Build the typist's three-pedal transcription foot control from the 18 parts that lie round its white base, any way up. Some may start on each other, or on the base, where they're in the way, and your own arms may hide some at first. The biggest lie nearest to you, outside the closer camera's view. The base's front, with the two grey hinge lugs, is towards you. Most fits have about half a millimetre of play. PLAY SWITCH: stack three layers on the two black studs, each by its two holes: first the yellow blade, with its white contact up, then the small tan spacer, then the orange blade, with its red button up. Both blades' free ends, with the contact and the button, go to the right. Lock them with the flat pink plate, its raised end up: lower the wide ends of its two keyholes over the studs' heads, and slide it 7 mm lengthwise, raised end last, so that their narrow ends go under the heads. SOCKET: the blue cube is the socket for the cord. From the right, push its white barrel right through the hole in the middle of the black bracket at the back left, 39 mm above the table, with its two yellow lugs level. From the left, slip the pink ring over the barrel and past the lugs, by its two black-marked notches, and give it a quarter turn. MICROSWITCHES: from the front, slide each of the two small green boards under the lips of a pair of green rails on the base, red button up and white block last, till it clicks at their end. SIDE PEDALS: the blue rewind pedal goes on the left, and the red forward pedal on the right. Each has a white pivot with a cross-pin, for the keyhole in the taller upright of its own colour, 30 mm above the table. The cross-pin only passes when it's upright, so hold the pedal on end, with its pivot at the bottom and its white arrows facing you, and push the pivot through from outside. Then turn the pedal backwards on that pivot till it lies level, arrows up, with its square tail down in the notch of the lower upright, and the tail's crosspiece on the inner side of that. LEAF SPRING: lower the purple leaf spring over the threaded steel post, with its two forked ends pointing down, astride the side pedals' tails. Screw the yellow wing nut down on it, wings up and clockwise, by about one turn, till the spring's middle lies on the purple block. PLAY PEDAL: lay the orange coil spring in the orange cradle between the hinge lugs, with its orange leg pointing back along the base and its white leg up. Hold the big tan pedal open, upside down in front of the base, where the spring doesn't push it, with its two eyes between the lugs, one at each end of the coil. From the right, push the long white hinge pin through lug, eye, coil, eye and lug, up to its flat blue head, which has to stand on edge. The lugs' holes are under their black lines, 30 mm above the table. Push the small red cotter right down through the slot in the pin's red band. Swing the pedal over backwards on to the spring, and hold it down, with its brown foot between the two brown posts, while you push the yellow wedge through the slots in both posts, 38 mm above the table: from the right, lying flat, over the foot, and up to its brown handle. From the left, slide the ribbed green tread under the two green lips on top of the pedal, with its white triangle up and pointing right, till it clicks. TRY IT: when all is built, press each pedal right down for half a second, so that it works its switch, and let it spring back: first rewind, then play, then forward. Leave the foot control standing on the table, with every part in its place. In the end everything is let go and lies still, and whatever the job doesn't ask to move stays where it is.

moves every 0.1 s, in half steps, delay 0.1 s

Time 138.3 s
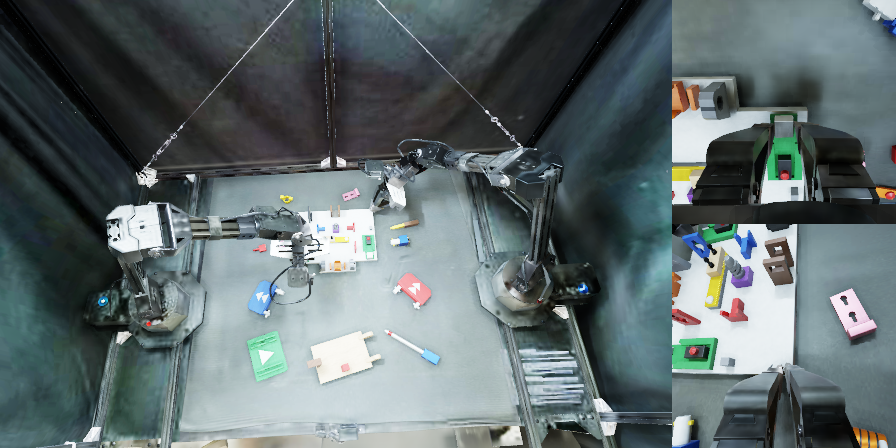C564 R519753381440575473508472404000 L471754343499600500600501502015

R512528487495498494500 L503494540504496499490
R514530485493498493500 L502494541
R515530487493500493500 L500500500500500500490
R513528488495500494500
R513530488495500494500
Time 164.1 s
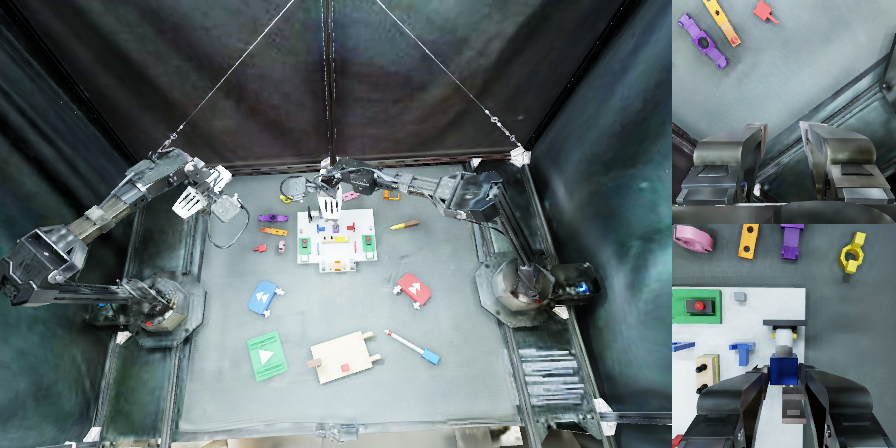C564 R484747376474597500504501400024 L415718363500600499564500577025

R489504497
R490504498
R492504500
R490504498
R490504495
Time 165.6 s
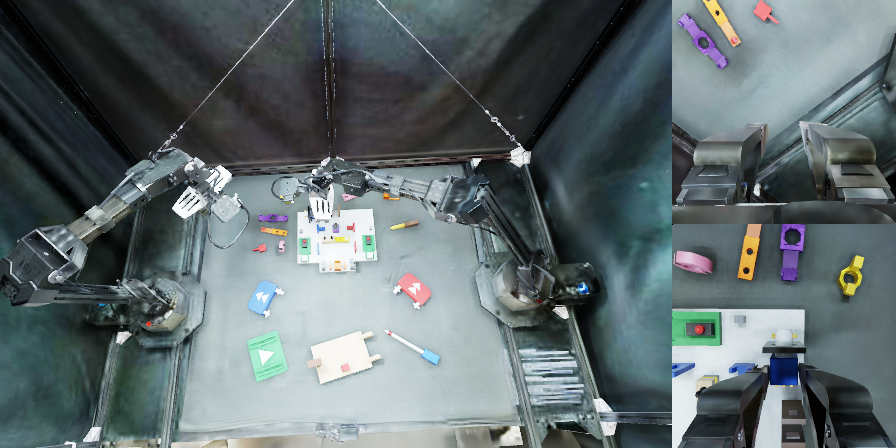C564 R478748376474597500504501400024 L415718363500600499564500577025

R489500497
R489500497
R486500496
R487500498
R500500500
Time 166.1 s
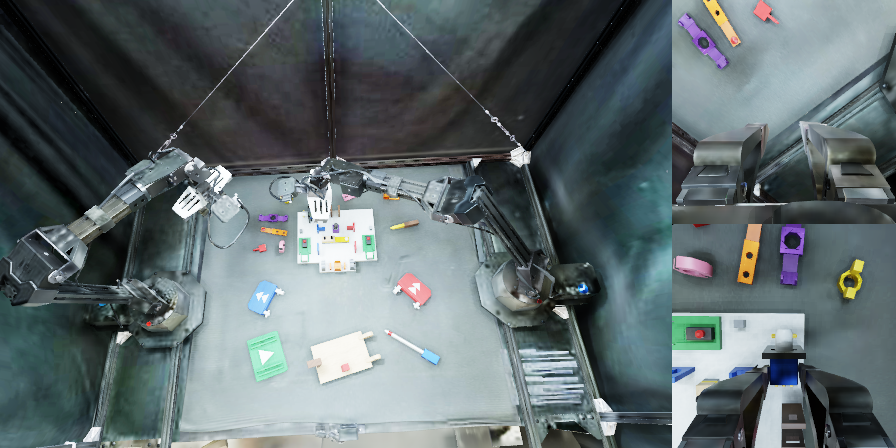C564 R477748376475597500504501400024 L415718363500600499564500577025

R500500500500500500490
R501498499
hold
R501500499500500500514
R499498499500500500511
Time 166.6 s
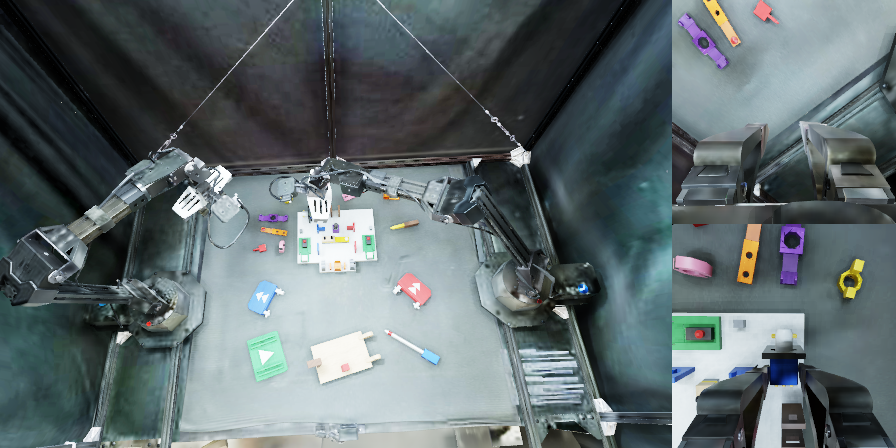C564 R477748376475597500504501400024 L415718363500600499564500577025

R500498500500500500508
hold
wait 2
R511482501 L520508504498488510500
R521466500 L541518507495480518500
R540446499498498504500 L556522506496478525531
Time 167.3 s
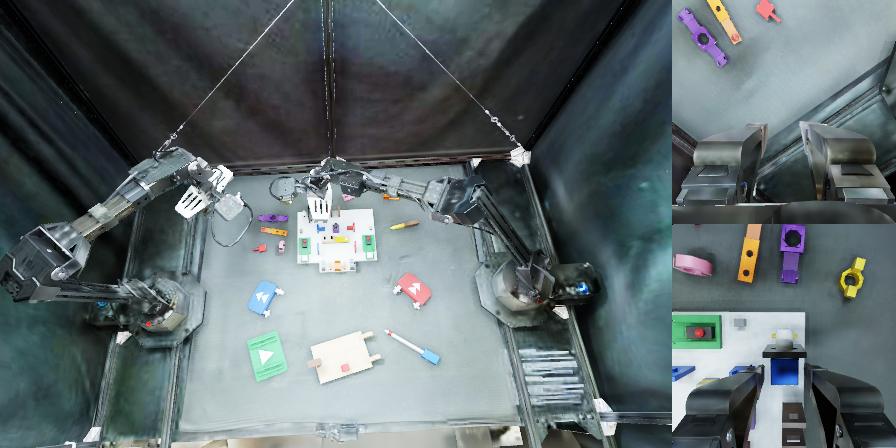C564 R478747375476597499504500400034 L417719364497600498559503581025

R555434502497498511500 L561524505499480525531
R553440506497500511500 L548520503500484521518
R560450508498502513500 L549520501502484520500
R569458500496500514500 L551522500506482522500
R564460494498500515500 L550520499507484520500
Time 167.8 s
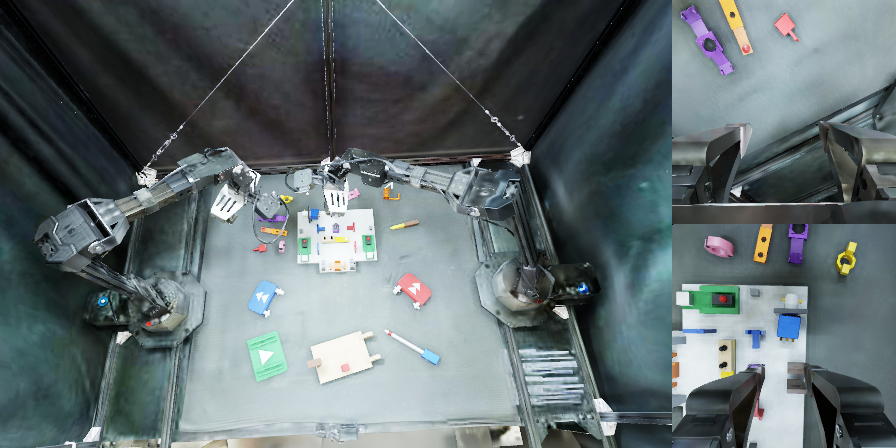C564 R489737375470595496506498400034 L428725364480598495543514589055

R568464493498502515500 L553522493510486520500
R576472489499502514500 L554526492512484522500
R570476488499502514500 L550526490512486519500
R573482489501504513500 L553528485514486519500
R577488485501506513500 L556534482519484521500
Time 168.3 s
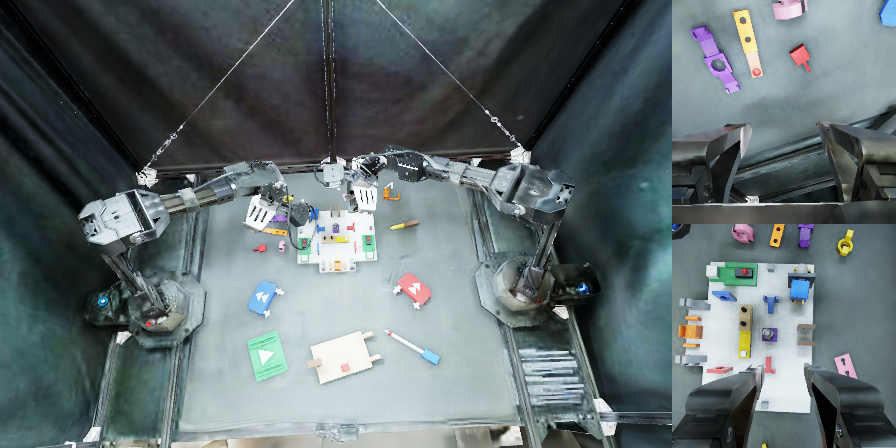C564 R503730372459591496507498400034 L439732362465593497528513595055

R566494487501506510500 L548526484516488518500
R552498489500504508500 L542528481515490514500
R542506490 L536528484515490511500
R536506492500504503500 L532526485515492508500
R530506495 L528518486512496508500
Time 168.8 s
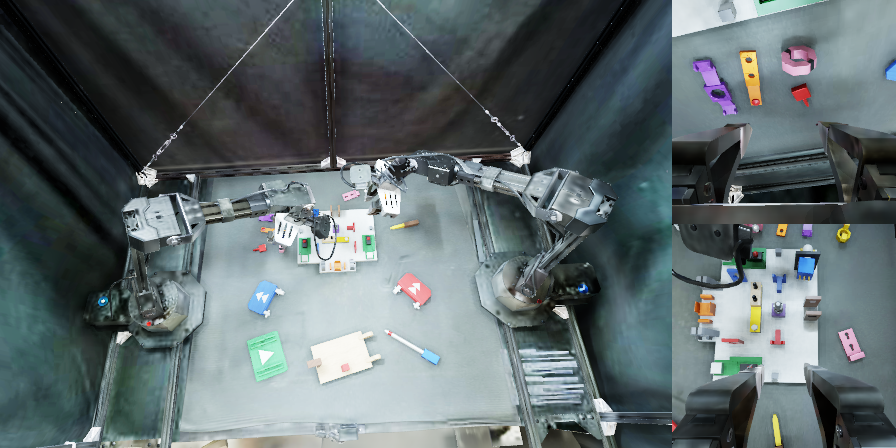C564 R515727369453588498505500400034 L449740358453588502516506599055

R524508497 L519516491510498505500
R521508497499502501500 L513514494507500502500
R520510498 L510510496
R518510500 L509508498
R514510501499504501500 L506504497
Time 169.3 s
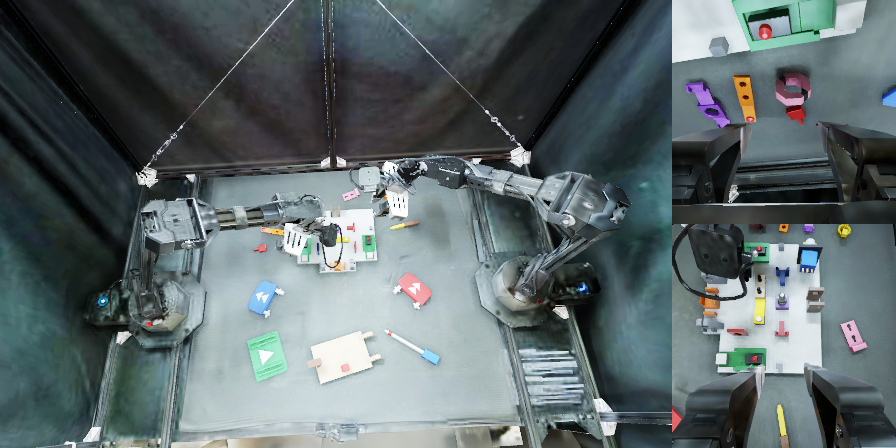C564 R519727368451587499504501400034 L452746355450586505514502599055

R511510501 L506504497
R507508502 L504506496
R507510502 L503508495
R507510502 L502502496
R507510502
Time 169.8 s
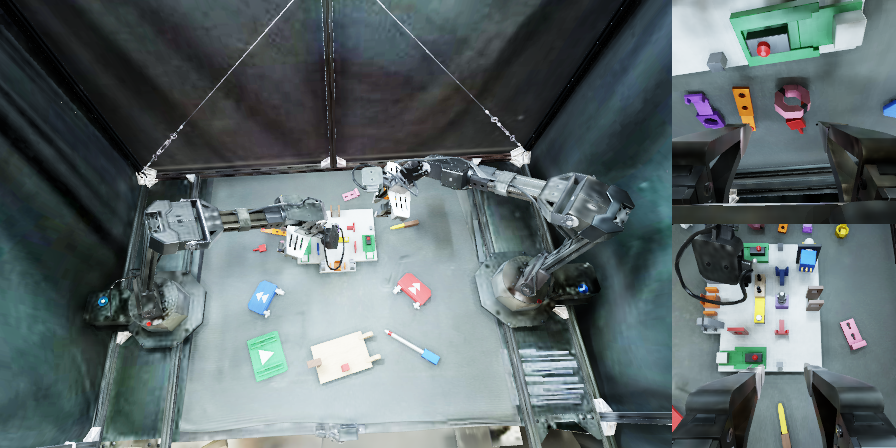C564 R519727367450587499503501400034 L453748355450587506514502599055

R507510502 L497496497
R507510502 L497496500
R507510502 L499494499
R505510503 L497494500
R505510503 L499494499
R507510502 L499494499
R507510502 L499494499
R505510503 L499494499
R507510502 L499494499
R507510502 L499494499
R505510503 L499494499
R505510503 L499494499
R505510503 L497494500
R505510503 L497494500
R506510500 L500494500
R507510502 L500494500
R505510503 L500494500
R507512502 L500494500
R505510503 L500494500
R505510503 L499492501
R505510503 L501492501
R505510503 L501494501
R505510503 L501492501
R505510503 L503498497
R506510500 L505502493501500499500
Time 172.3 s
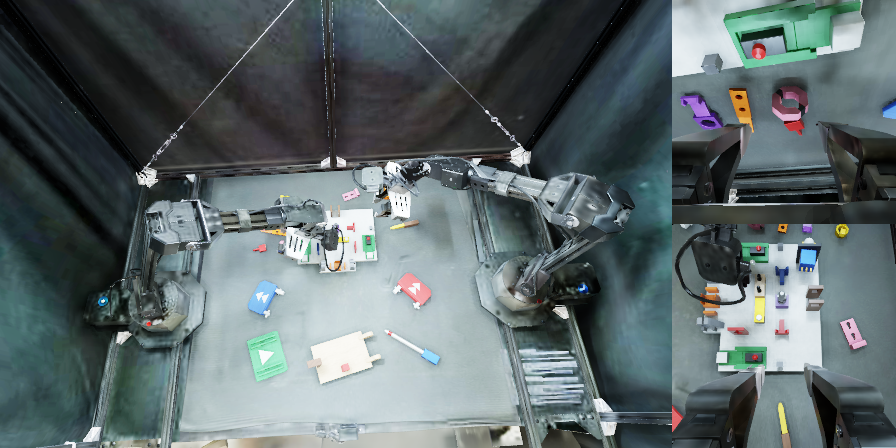C564 R519727367450587499503501400034 L453749354449586506514501599055

R503508500 L506500495
R503508500 L503506495
R501506499 L502512496501498501500
R503506500 L500512497
R503506500 L500516497
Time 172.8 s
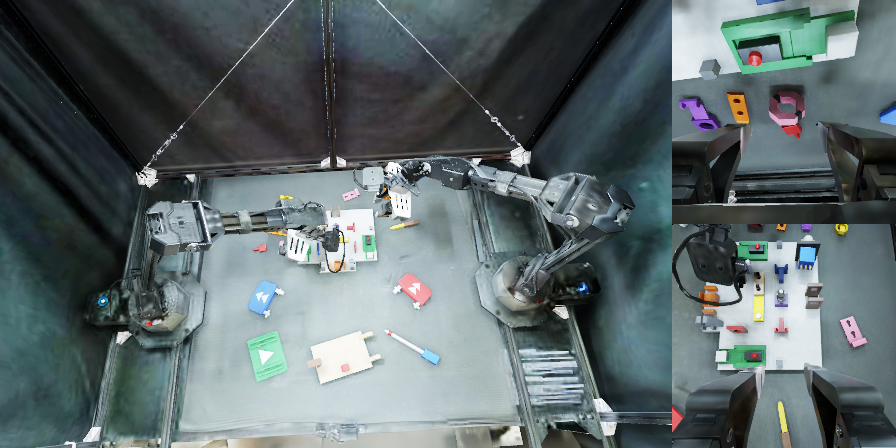C564 R520728368450587499503501400034 L453750353450586507513500599055

R503506500 L499518499
R500506500 L499516499
R501506499 L499516499
R500506500 L499518499
R500506500 L499516499
